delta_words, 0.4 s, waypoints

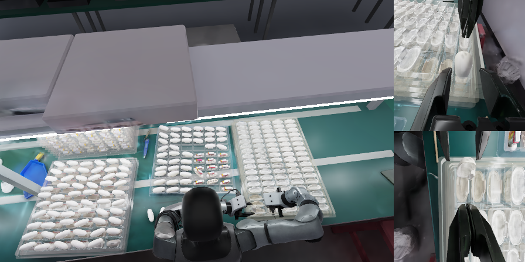R 295 948 247, -43 90 -2, -2 1 100, 0. L 219 963 239, 95 32 4, 7 -9 -99, 35. Camera 1079, -2 82 57, 100 3 0

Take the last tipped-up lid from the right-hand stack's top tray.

R right 0 L right 16 down 7 away 4 tipaway 0 open 1
